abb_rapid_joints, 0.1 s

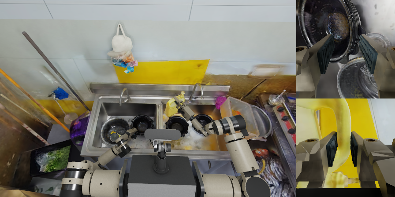R joints 43 103 78 79 -23 -81 -66, 591 -120 239, 81 58 6, -1 -9 100, 17. L joints -127 -93 146 -107 16 81 64, 451 193 -88, 51 -24 -82, -72 40 -57, 35. Camera -103 46 1269, 56 3 -83, 4 -100 -1
T_ROB_R: MoveAbsJ [42.6,103.4,78.2,78.6,-22.5,-80.7,-65.8], vmax, fine, tool0;
T_ROB_R: g_MoveTo 16.8;
T_ROB_L: MoveAbsJ [-127.1,-93.1,145.9,-106.7,16.5,80.6,64.1], vmax, fine, tool0;
T_ROB_L: g_MoveTo 34.8;

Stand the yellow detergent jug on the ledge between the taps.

T_ROB_R: MoveAbsJ [42.3,103.2,79.8,77.2,-23.0,-80.3,-67.7], vmax, fine, tool0;
T_ROB_R: g_MoveTo 0.0;
T_ROB_L: g_MoveTo 35.3;
